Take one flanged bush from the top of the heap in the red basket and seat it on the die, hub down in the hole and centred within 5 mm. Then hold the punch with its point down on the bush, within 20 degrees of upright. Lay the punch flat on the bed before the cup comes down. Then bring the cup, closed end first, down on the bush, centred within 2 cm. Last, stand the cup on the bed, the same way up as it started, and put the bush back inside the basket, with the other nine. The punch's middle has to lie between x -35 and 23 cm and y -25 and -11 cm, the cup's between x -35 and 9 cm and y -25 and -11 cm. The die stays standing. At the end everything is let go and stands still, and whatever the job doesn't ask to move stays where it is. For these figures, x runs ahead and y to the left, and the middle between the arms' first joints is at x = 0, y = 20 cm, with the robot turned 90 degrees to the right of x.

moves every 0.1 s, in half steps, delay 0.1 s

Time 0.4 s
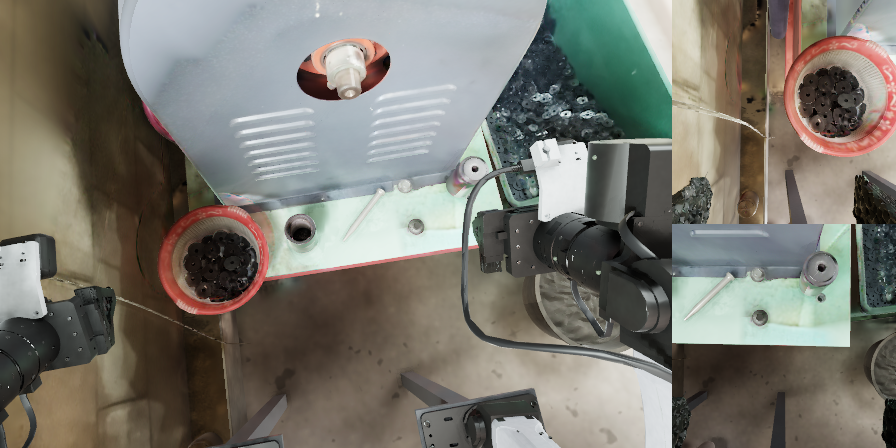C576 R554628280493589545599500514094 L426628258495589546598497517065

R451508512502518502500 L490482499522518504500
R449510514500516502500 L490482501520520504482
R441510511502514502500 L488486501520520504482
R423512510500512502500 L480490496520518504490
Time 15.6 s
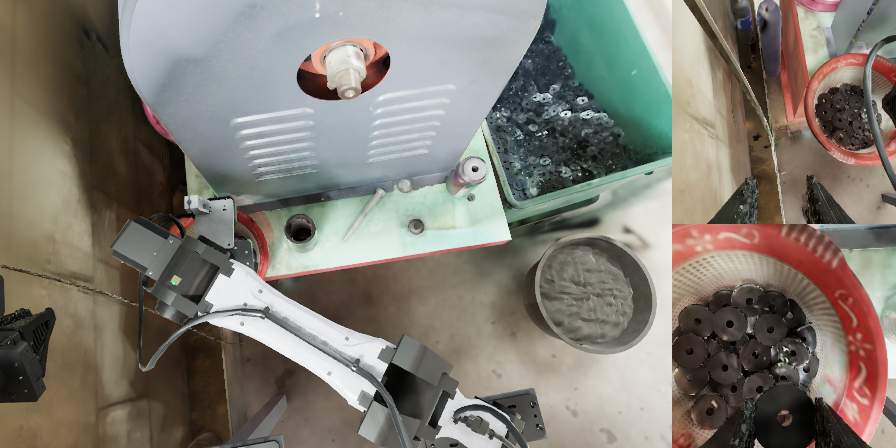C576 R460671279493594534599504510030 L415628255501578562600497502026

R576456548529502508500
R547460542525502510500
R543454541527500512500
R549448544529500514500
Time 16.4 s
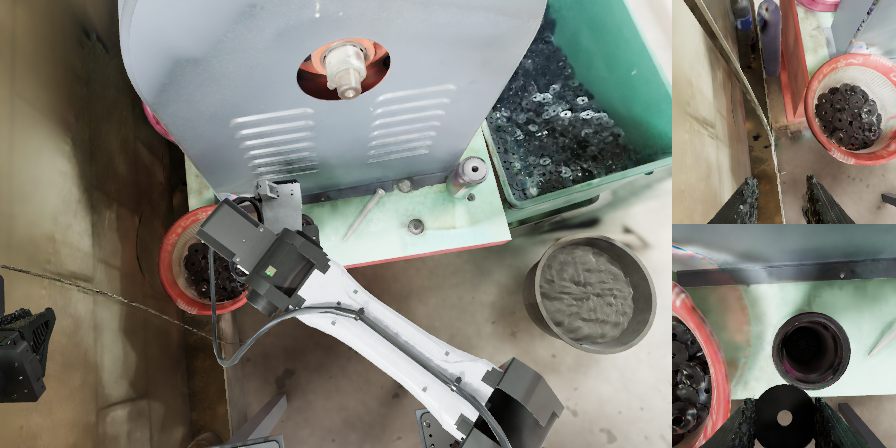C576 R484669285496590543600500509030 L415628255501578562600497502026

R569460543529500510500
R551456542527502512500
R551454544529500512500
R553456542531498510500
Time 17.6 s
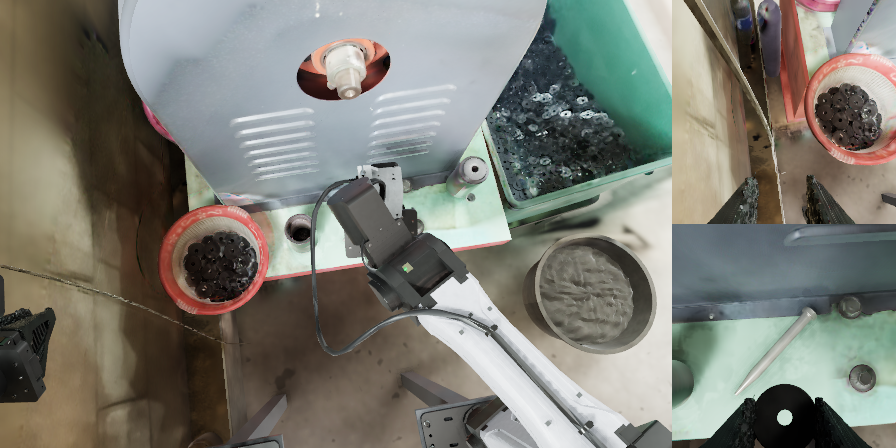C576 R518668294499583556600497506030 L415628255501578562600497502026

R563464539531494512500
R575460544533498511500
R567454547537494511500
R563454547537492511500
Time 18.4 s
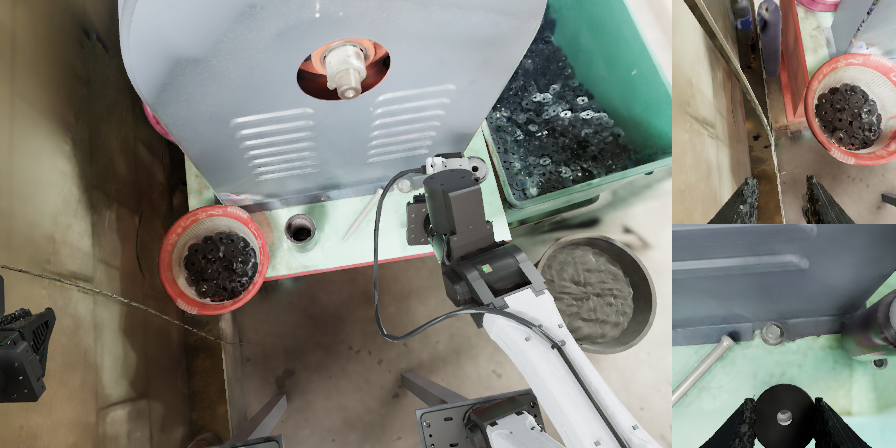C576 R541669300499577564600498505030 L415628255501578562600497502026

R555452540536498507500
R543456537536498505500
R537458535534498505500
R540462533534500505500
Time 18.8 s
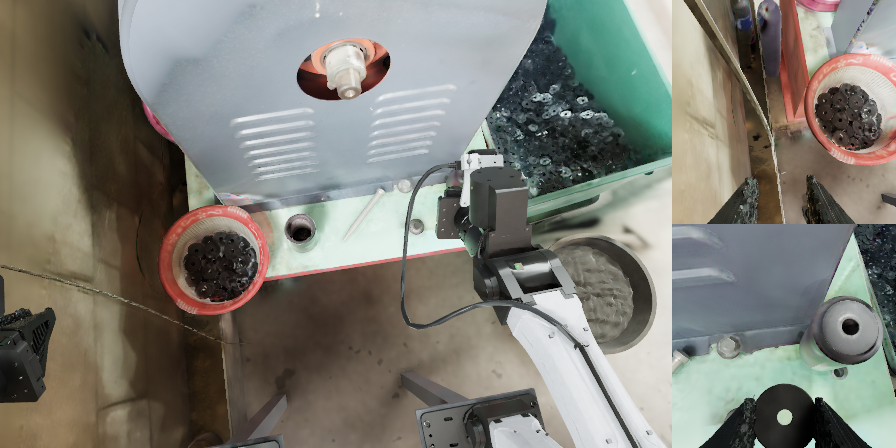C576 R552670303501574567600498501030 L415628255501578562600497502026

R542460533532500504500
R526458530532498504500
R514462529528496502500
R506468525526496502500
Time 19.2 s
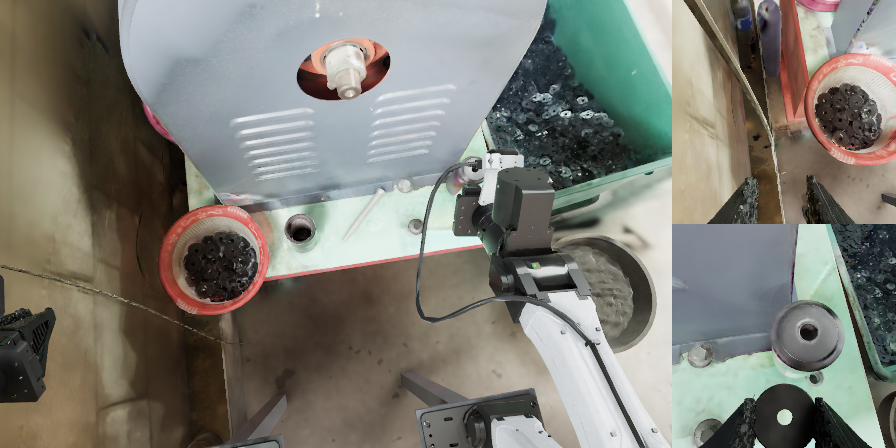C576 R559671305503572569600498498030 L415628255501578562600497502026

R506472523524498502500
R508478523522500502500
R508480523520500502500
R508484523520500502500
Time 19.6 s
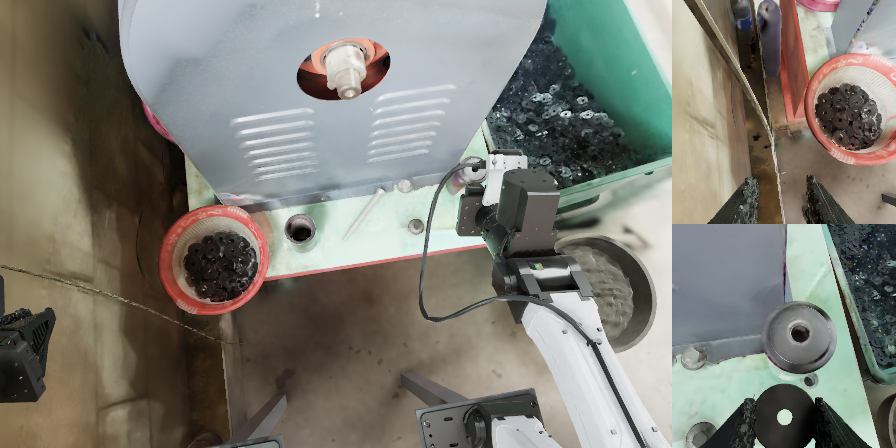C576 R560671305503572570600498498030 L415628255501578562600497502026

R508488523518500501500
R506488521518498503500
R502482522518498503500
R498478522520498502500
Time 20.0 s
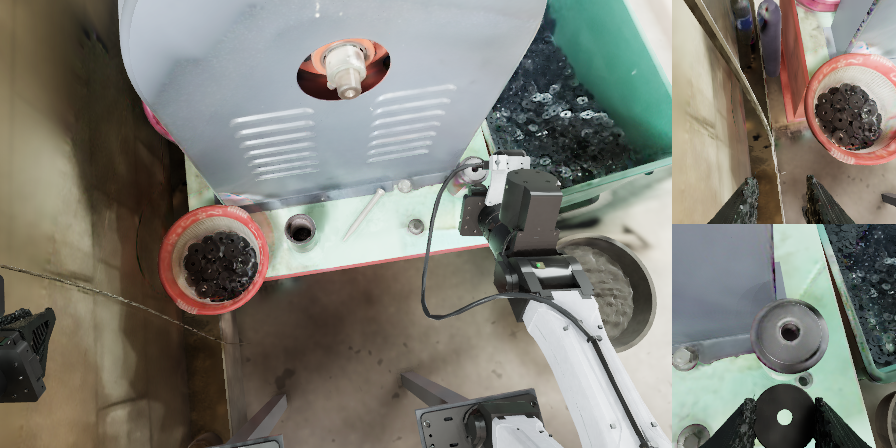C576 R562673305503572569600498497030 L415628255501578562600497502026

R496476522520498502500
R496476522520498502500
R498478520518498501500
R496476520518498501500
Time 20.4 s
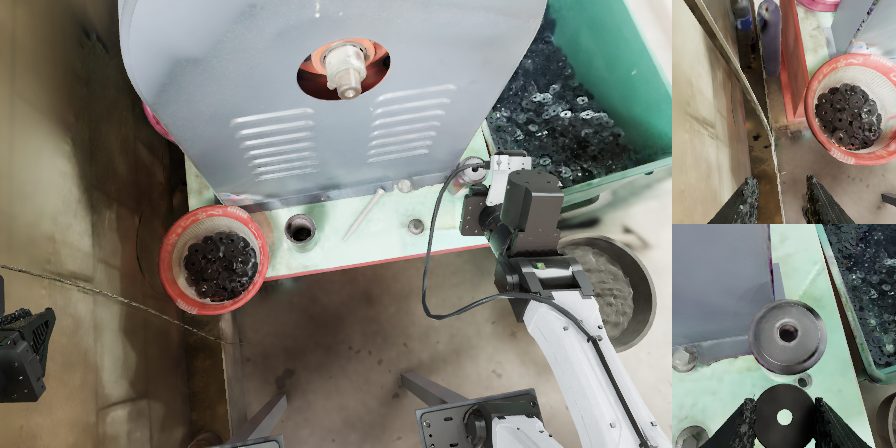C576 R562673305503572570600499497030 L415628255501578562600497502026

R496474520518498501500
R499474518516498501500
R499478514512498501500
R501480510508500501500
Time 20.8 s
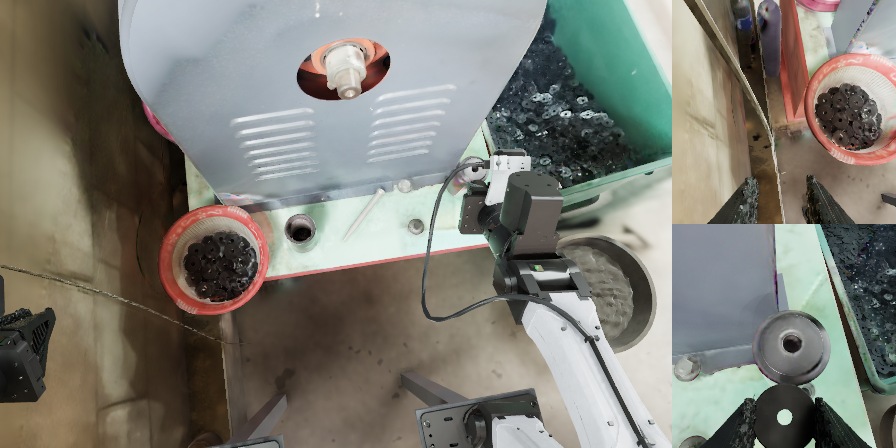C576 R562672307502568573600499498030 L415628255501578562600497502026

R502486504
R502490502
R502490500
R502492500
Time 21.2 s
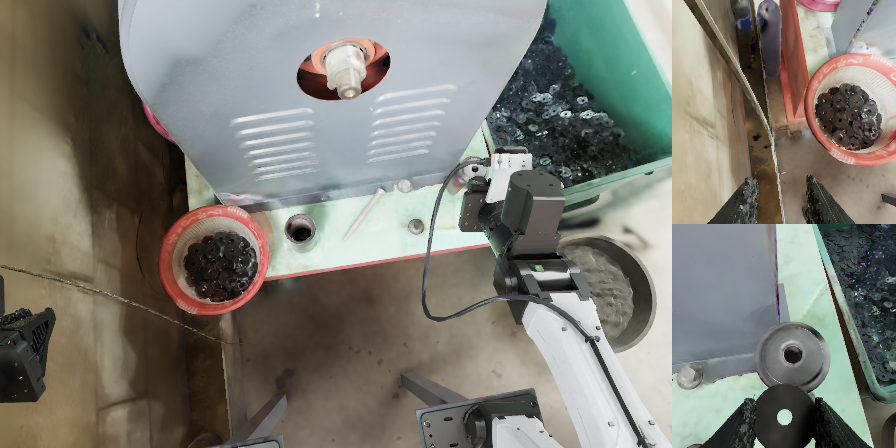C576 R562671308502567575600499498030 L415628255501578562600497502026

R500494500
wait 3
R501498508
R501500516
R502502528
R503502540
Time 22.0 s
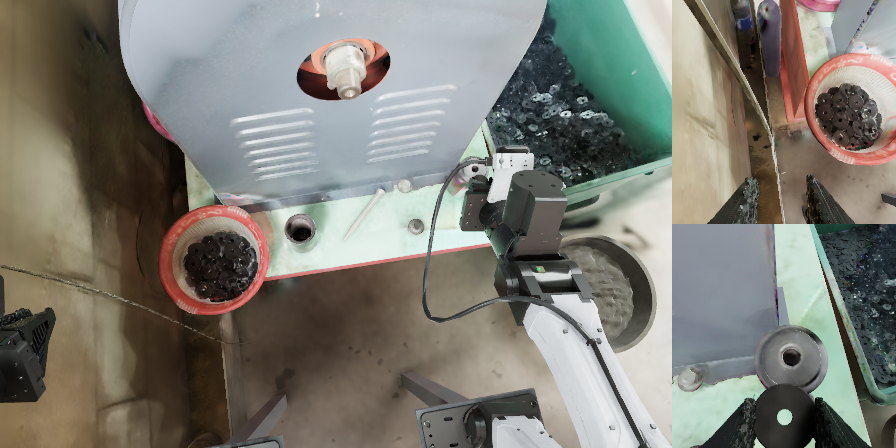C576 R562670308502566575600500498030 L415628255501578562600497502026

R505510544
R505514544
R505514541
R503512538
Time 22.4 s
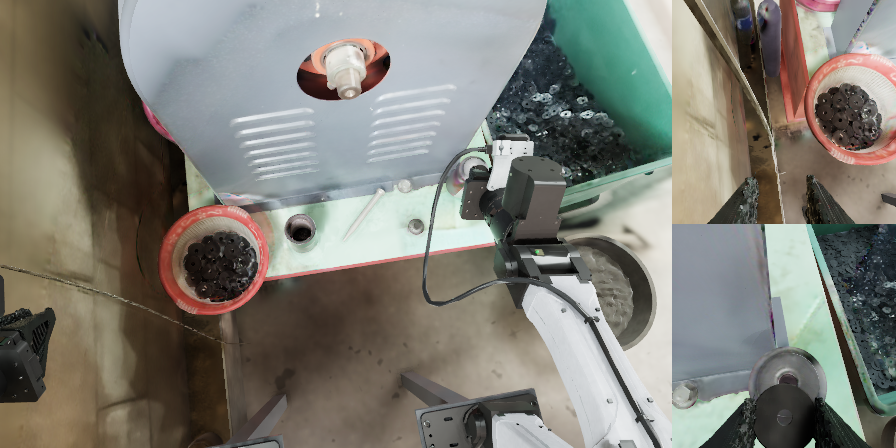C576 R562671313502567575600499497030 L415628255501578562600497502026

R501512532
R500512528
R498514522
R501516518
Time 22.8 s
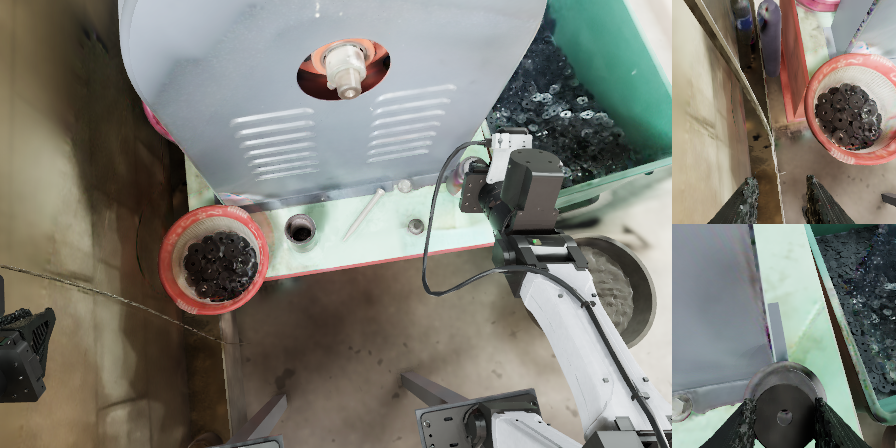C576 R563672316503567575600500497030 L415628255501578562600497502026

R499516516
R499520514
R499524508
R500528504
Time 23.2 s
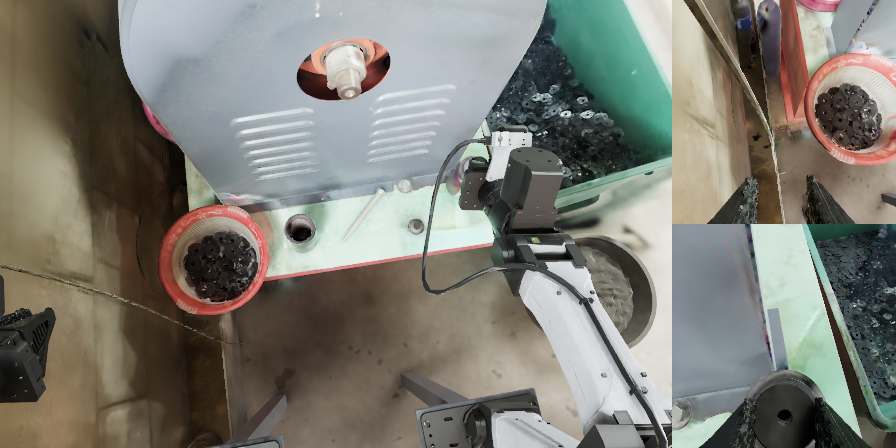C576 R563672317502565576600500497030 L415628255501578562600497502026

R500532498
R498534494
R499540490494498500500
R499538488494498500500
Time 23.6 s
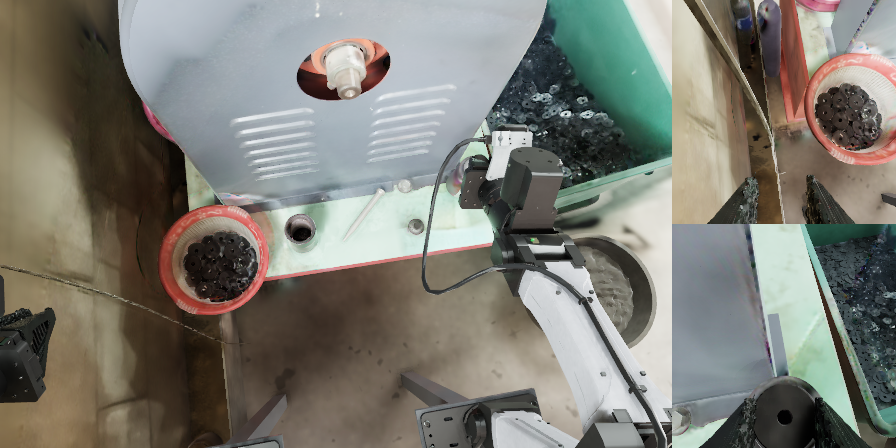C576 R563672317502564577600500497030 L415628255501578562600497502026

R499536488494498500500
R499530490
R498526496
R500524500
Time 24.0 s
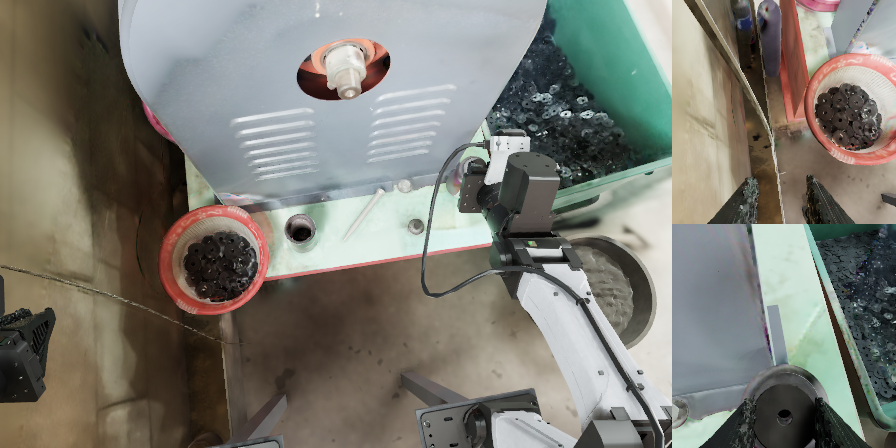C576 R563674316502565576600500497030 L415628255501578562600497502026

R500522500
R498524500
R498524498
R500524498
R500524498
R500524498
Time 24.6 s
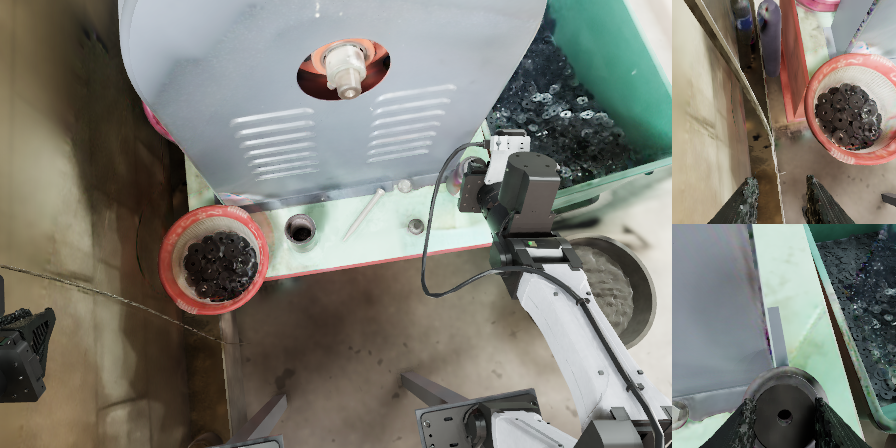C576 R563674317502564577600500497030 L415628255501578562600497502026

R500524496
R500518496
R500508498
R498506496
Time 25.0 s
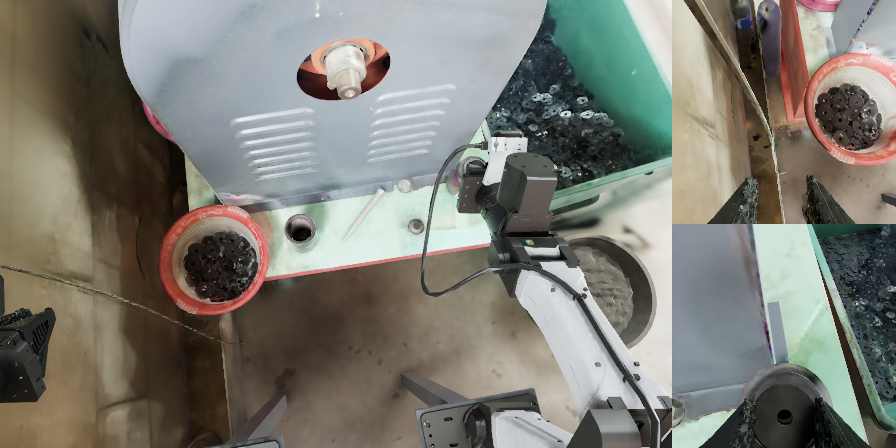C576 R563676317502565576600499498030 L415628255501578562600497502026

R500506496
R498506496
R500506496
R500506496
R498506496
R498506496
R500506496
R500506496
R500506496
R500506498
R500506500
R500506502
R500506502
R500504502
hold
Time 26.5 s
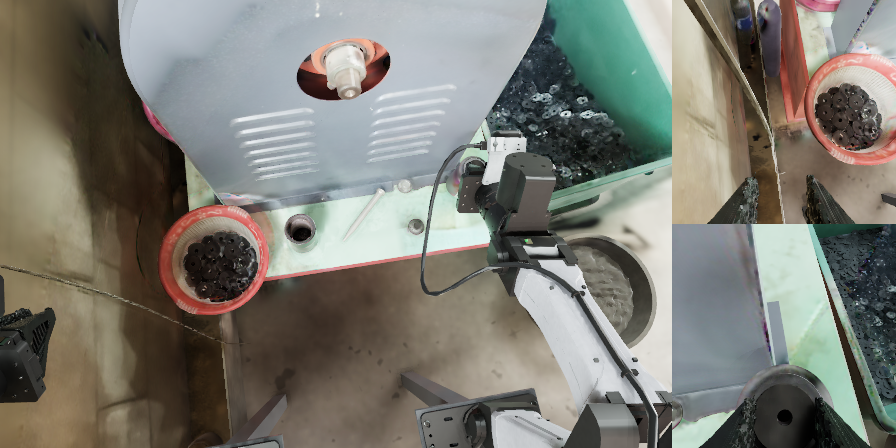C576 R563677317502565576600499498030 L415628255501578562600497502026

hold
hold
hold
hold
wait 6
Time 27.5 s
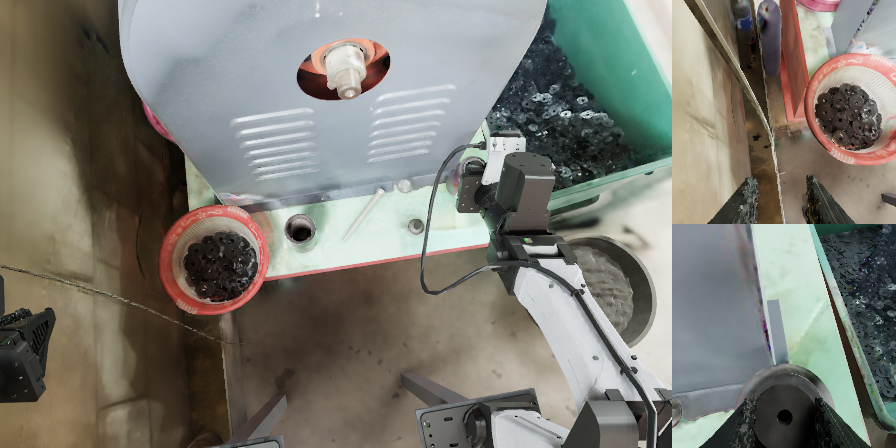C576 R563677317502566575600499498030 L415628255501578562600497502026

hold
hold
hold
R500498500500500500514 L511512513500496506500
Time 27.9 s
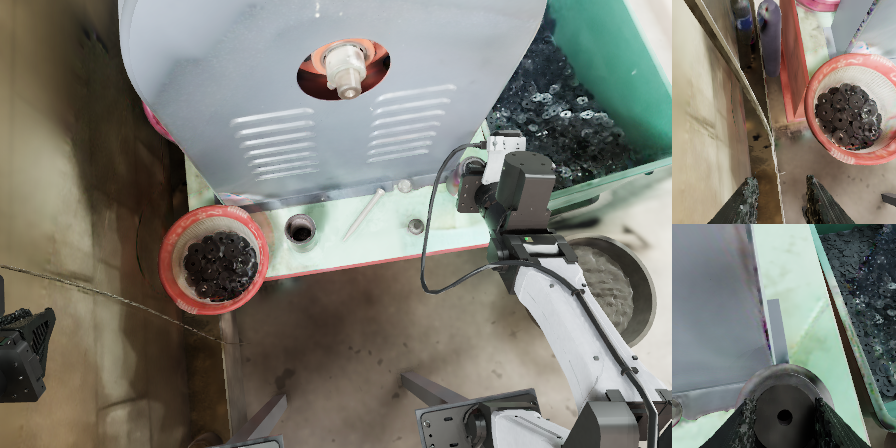C576 R563677317502566575600499498030 L415628255501578562600497502026

R500498500500500500509 L524524526497492514500
R494488500500496500500 L546536534497496516500
R490472501502492500500 L552530532499498516500
R486464499500490500500 L548526532503498516500
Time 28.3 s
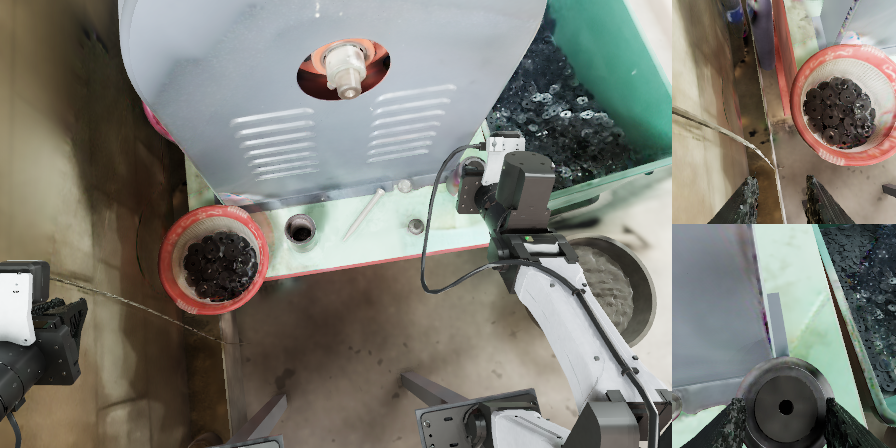C576 R563677316502568573600499498040 L423633259502581559600499498026

R486464499502490502500 L528516526503494512500
R486450501510484503500 L530520526503496512500
R488436505518478503500 L536520531505498512500
R489420509524472504500 L552528532503502512500
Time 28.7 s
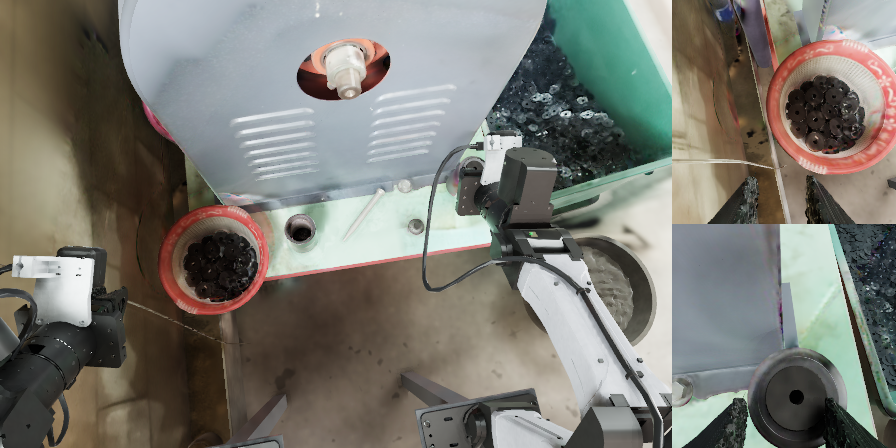C576 R561677315497571570600501503039 L432638263501582557600503493026

R491422511526476502500 L540518527505500510500
R500434506526472502500 L536516529507498511500
R508448497524468502500 L542520531507500511500
R517458487524466504500 L553526534505504510500
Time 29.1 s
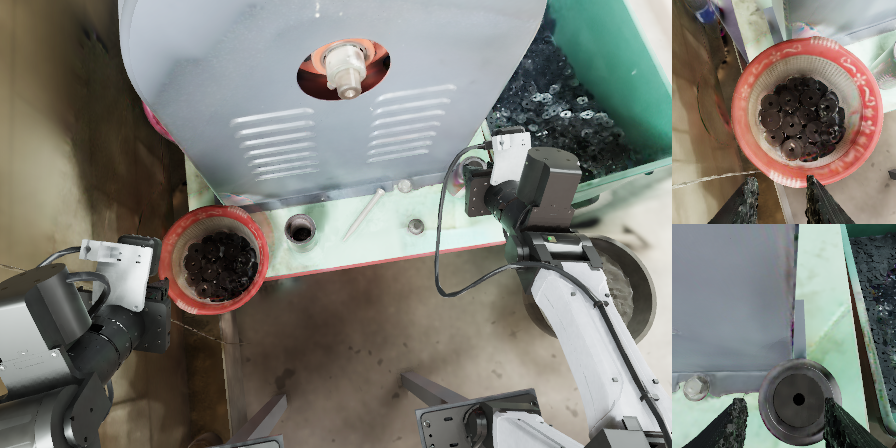C576 R562671315488567573599503514039 L443643266503584554599506485026

R509466487522468504500 L542518531505502508500
R504476478522466504500 L537522535505500508500
R504484470520462504500 L543530539501500510500
R511486465522460502500 L557542541499504510500
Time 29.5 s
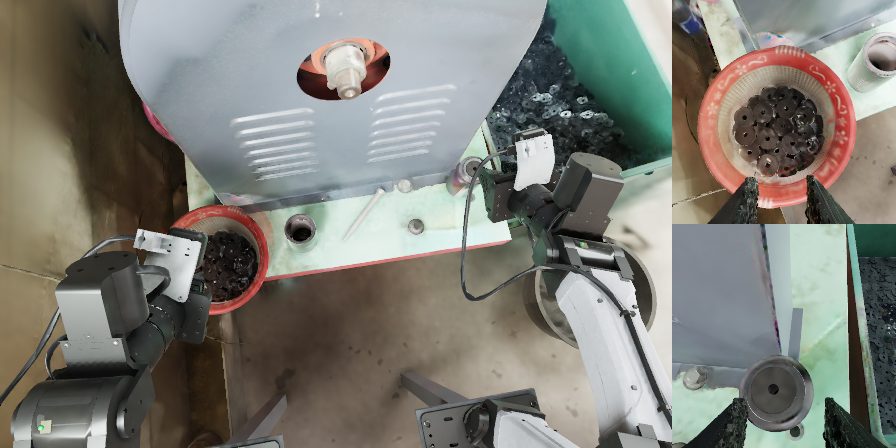C576 R567669313477562575596505526039 L453647270505584554597509478026

R504482470520466502500 L543534535501502508500
R499486466520464502500 L539534535501500508500
R501490462518462503500 L545532538501502508500
R509494459518462505500 L559540541501506510500
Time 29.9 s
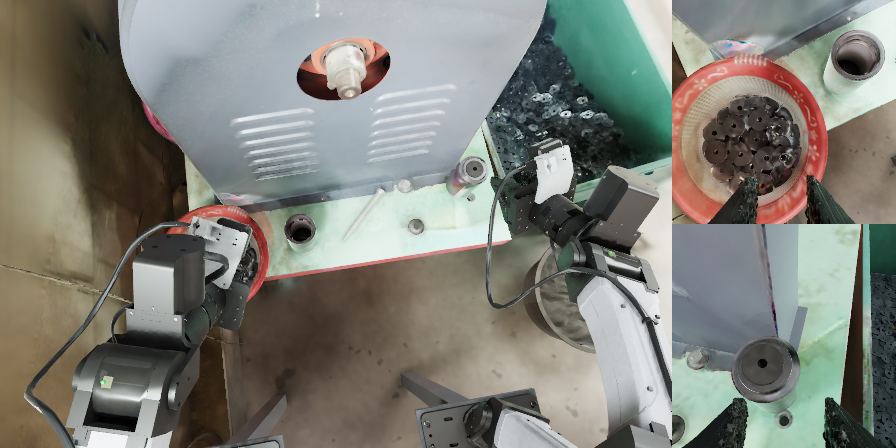C576 R572668310466557575592505539039 L463653274506586550595511470026

R503498464514468505500 L548532534501504508500
R497500466512464505500 L545530536503502508500
R499502464511464507500 L549530536503504508500
R509500463513462507500 L561536539501508508500
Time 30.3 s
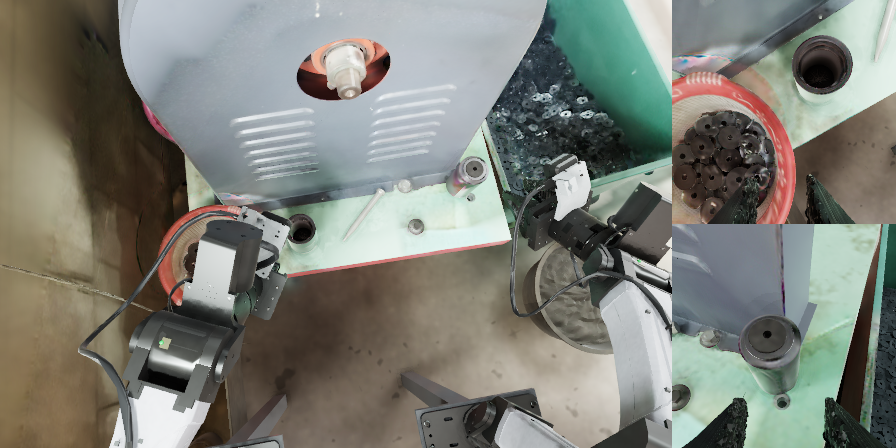C576 R576669304455553572586505550039 L473659277507588546592512463026

R506494470513468507500 L551526536504506506500
R502490470515466507500 L549520542506504506500
R502488468515466509500 L555514546508504507500
R511486465515466509500 L568520549505508508500
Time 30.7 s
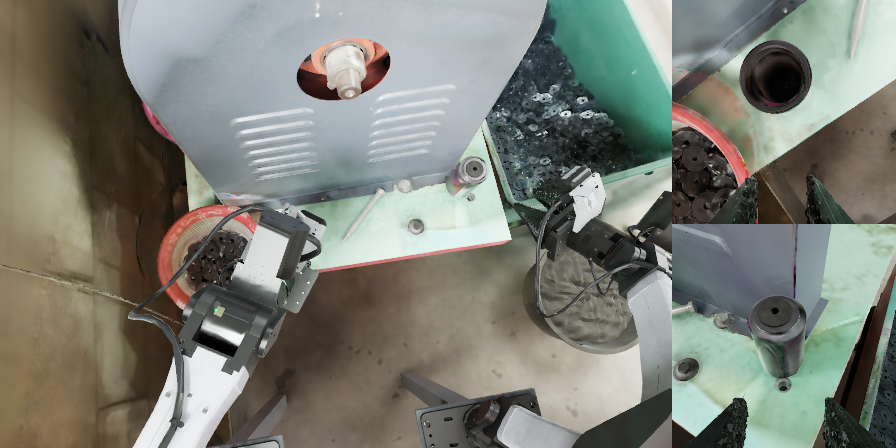C576 R580669301446550568579503561039 L483667279507591541588513455026

R502490468513472509500 L551516540506504506500
R512490481511478511500 L551518540506504506500
R525488494511482511500 L553518542506506506500
R546488508513488511500 L569526547503510508500
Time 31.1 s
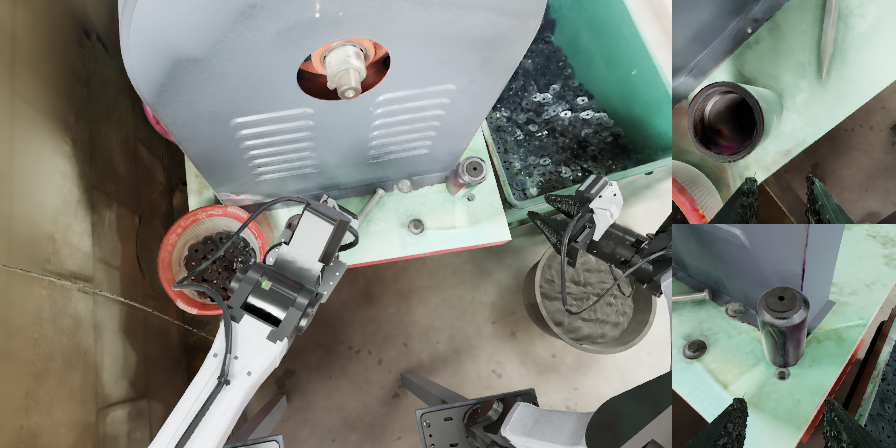C576 R586669299438546564572501569039 L492672283507592538585515449026

R534490505511492511500 L555522538504508506500
R504490494507492511500 L551524542506506506500
R487490491503494510500 L551522546508506507500
R485490493501496510500 L564528557508510507500
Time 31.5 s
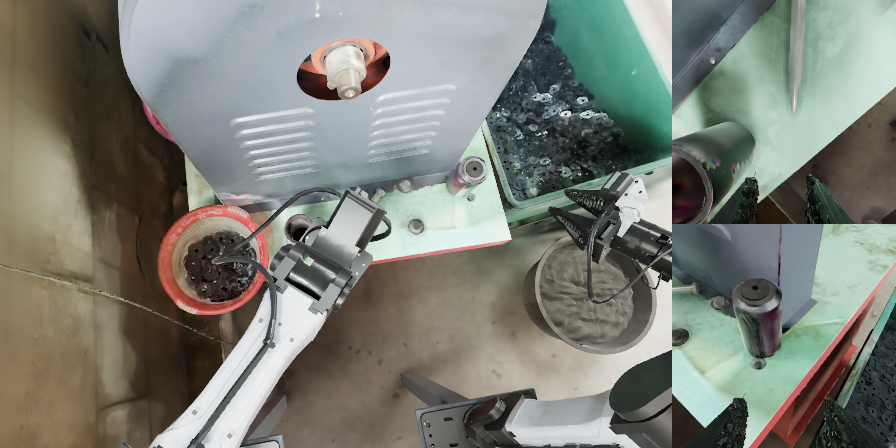C576 R593669300436543563570498572039 L502677287507593535581515443026

R486492497501498512500 L554526548508508505500
R488492499501498510500 L540534547508506505500
R488492499501498510500 L526536548508504505500
R492494499501500510500 L524538552508504505500
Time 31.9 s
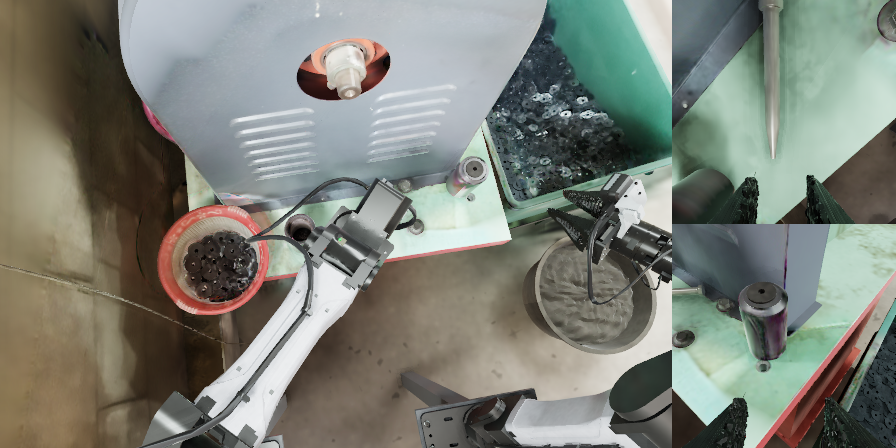C576 R592668300435542563569498572039 L510683292508594534579515440026

R494496500499500508500 L520534546508504503500
L511528537508502505500
L505522533508500503500
L504520530508500505500
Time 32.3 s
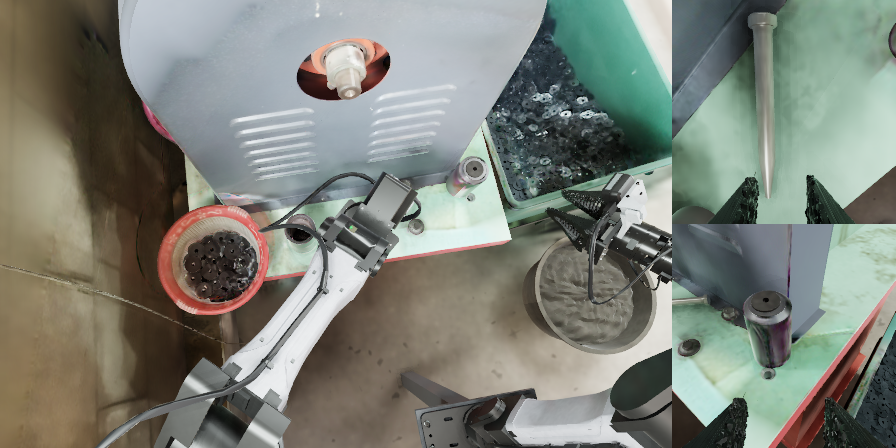C576 R591668300433540563569501573039 L513689296507594534578516439026

L500520528506500504500
L500518528506500504500
L498518526506500504500
L496518526506500504500
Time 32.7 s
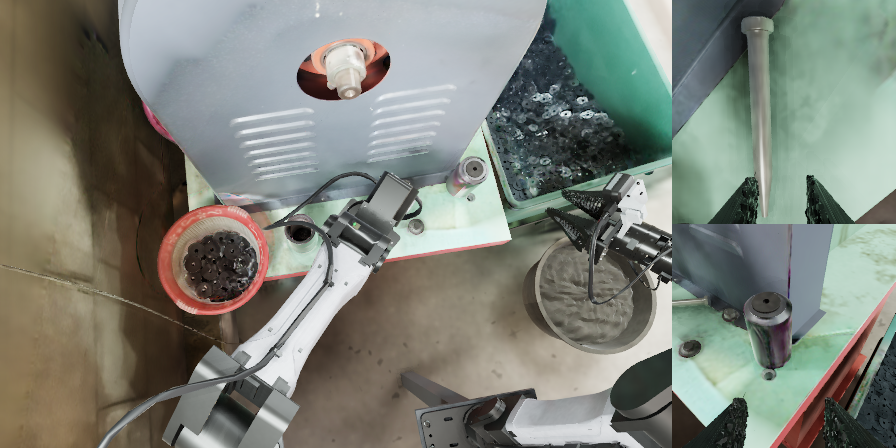C576 R591668300433540563569501573039 L514692298507594533578516439026

L494518526506500504500
L494512526506500504500
L494508524506500504500
L494504524506500504500
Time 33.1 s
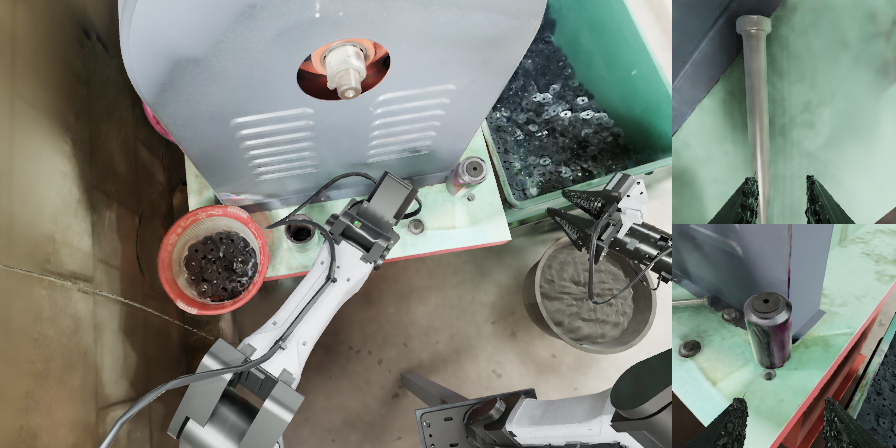C576 R591668300433540563569501573039 L514694298507594533578516439026

L494504522506500504500
L492504519506500504500
L493506517506500504500
L493504515504500504500
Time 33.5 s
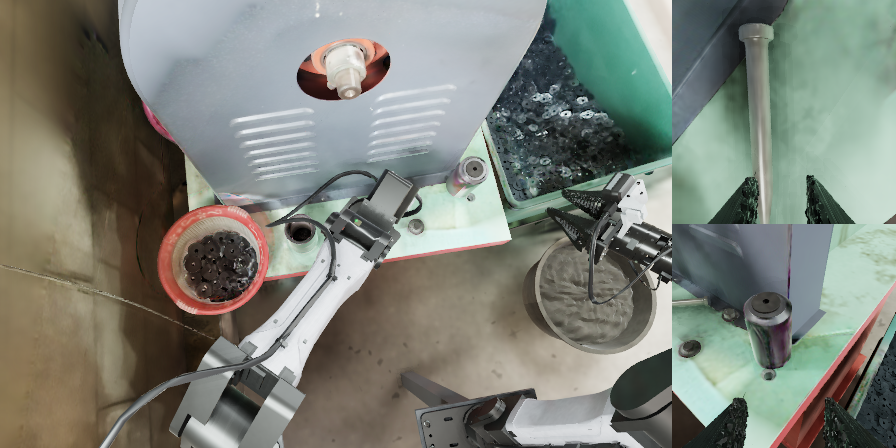C576 R591668300433540563569501573039 L514694299507594534577516439026

L495500512
L497498508
hold
hold
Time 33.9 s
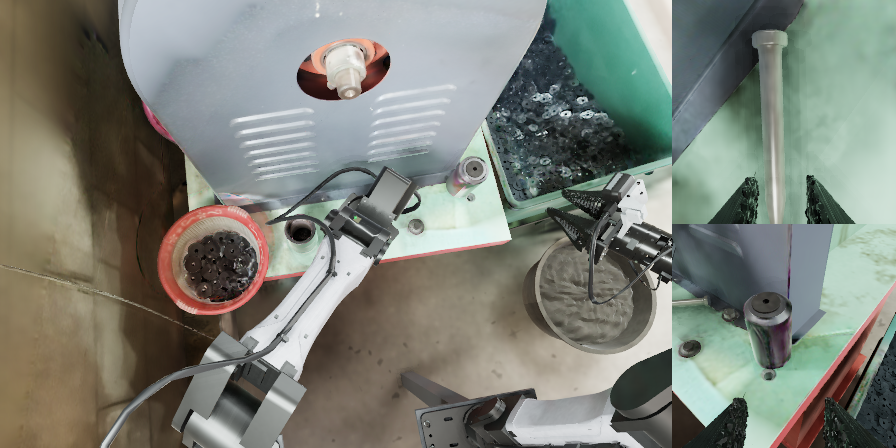C576 R591668300433540563569501573039 L513694301505594535577518439026

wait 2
L498506504500496500500
L497510510
L497518512500494500500
L497522512
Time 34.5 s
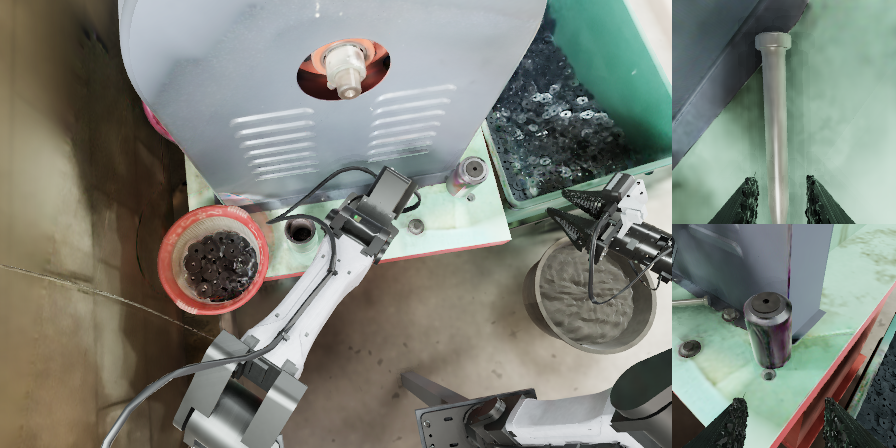C576 R591668300433540563569501573039 L513695302505593535577519439026

L497522510
L501518508
L501512508
L503512508
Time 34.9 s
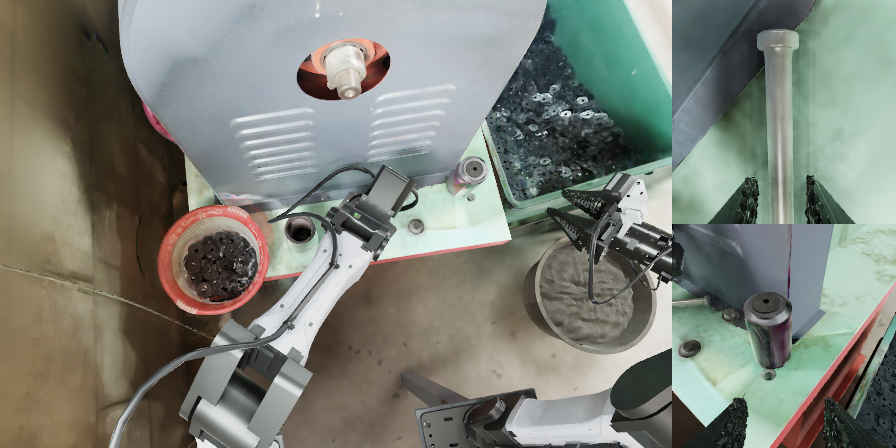C576 R591668300433540563569501573039 L513698303504594535578519440026

L501514508
L501516508
L500512504
L500506502
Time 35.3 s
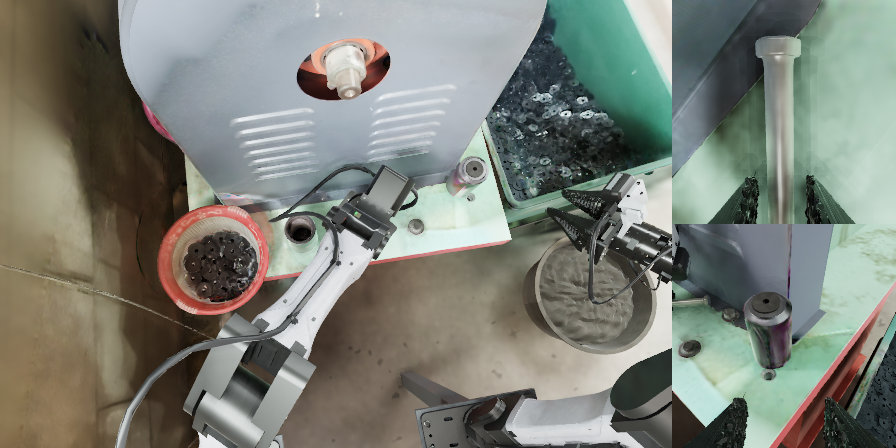C576 R591668300433540563569501573039 L513700304504593536578519440026

L500506500
L498506500
L498506498
L498506498
L498506498
L498506498
L498506498
L498506498
L498506496
L498506496
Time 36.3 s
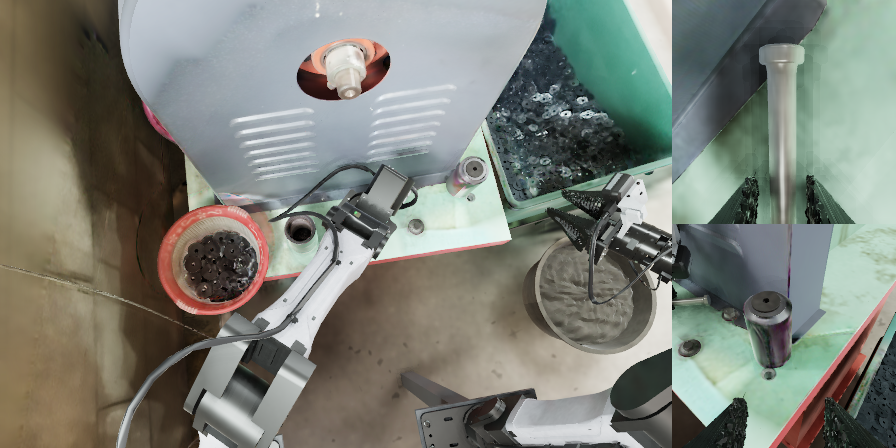C576 R591668300433540563569501573039 L513700305504593536578519441026

L498506496
L498506498498500500491
L498506496498500500491
L498504496498500500485
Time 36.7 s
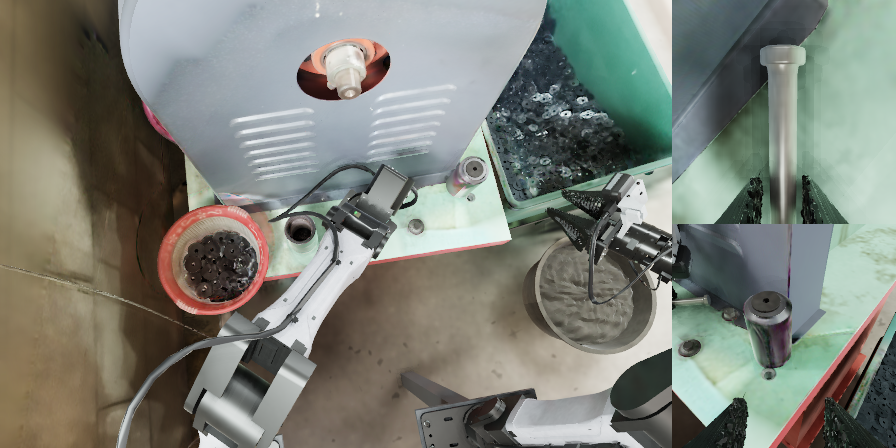C576 R591668300433540563569501573039 L513700305505593536579519441020

L498504496498500500487
L498502496498500500490
L498502496498500500495
L498502496498500500495
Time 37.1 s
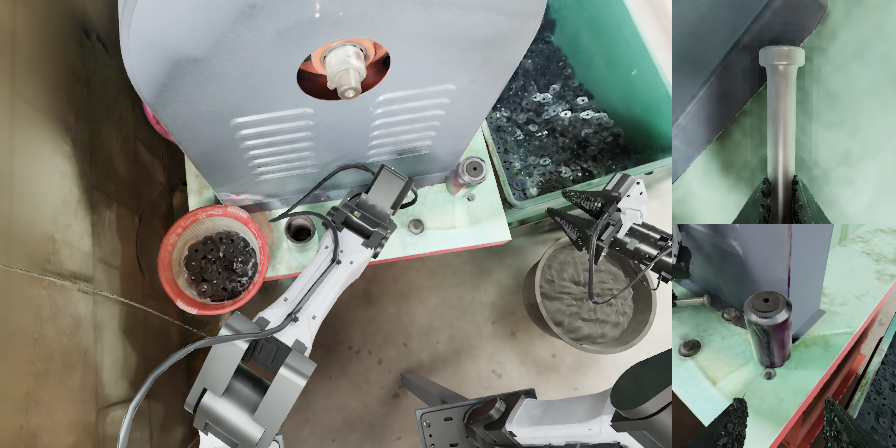C576 R591668300433540563569501573039 L513700305505593536579519441012

L501482488500500498495
L502462480
L514430481511500489490
L523398482521500482490
L533364485534502471490
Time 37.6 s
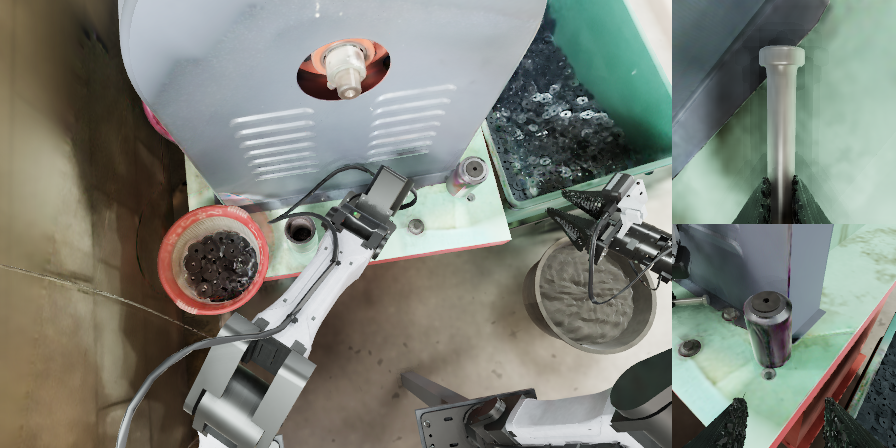C576 R591668300433540563569501573039 L512700304504593536579519442012

L548330502549504462490
L551346514545504463490
L557342518549506460490
L555344514551506458490
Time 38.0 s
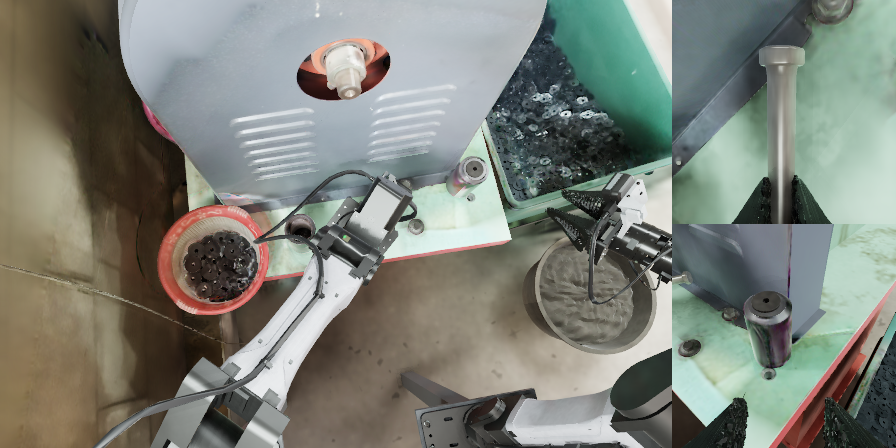C576 R591668300433540563569501573039 L514688301513587547581518445012

L556336504554506456490
L554348508547506462490
L559334515552506456490
L561336515556506454490
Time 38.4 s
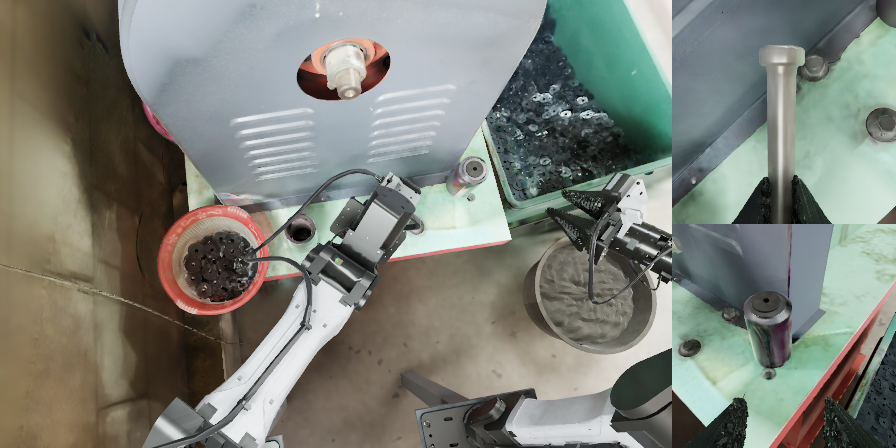C576 R591668300433540563569501573039 L518677302523577560583516447012

L550362508545506461490
L558350509551508458490
L545364510543506465490
L555356510549506460490
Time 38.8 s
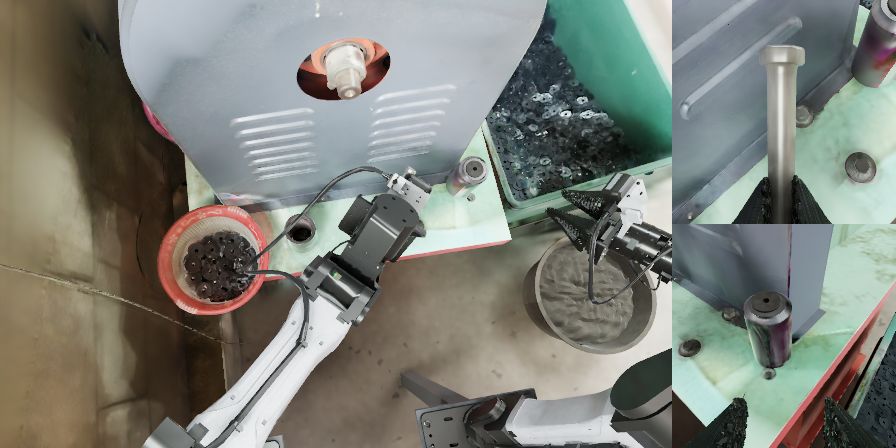C576 R591668300433540563569501573039 L523669303532566568584514448012

L567346513556506454490
L557356510551504458490
L567356515556504456490
L573360522560502453490
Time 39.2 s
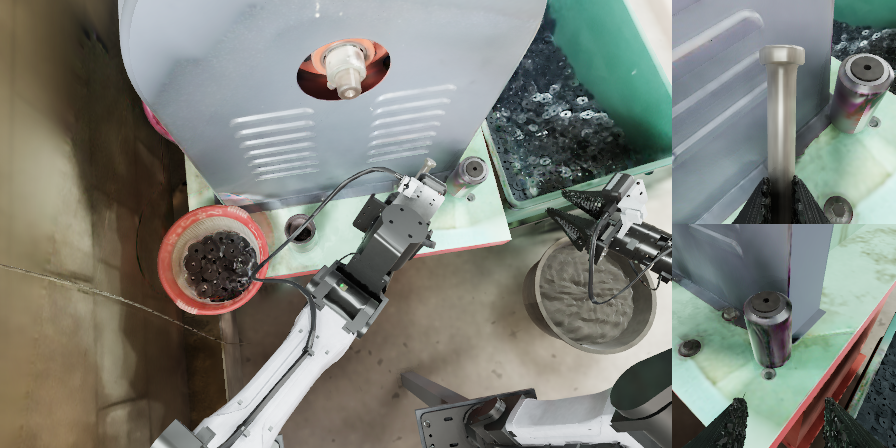C576 R591668300433540563569501573039 L530663304540552575584511447012

L588372529564502449490
L598396530562502449490
L575410522549502458490
L570394524554502454490
